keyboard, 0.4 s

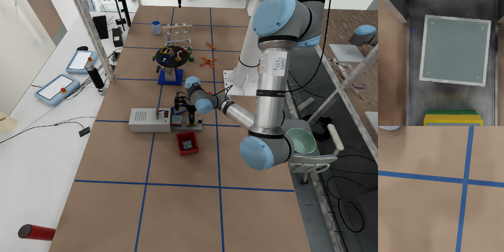R -74 851 1883, 4 100 -2, -7 3 100, 87. L 27 985 706, 0 100 -1, -1 1 100, 71. Camera 1048, 1 83 55, 100 -1 0

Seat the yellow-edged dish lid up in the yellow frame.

R> x1 L> f8
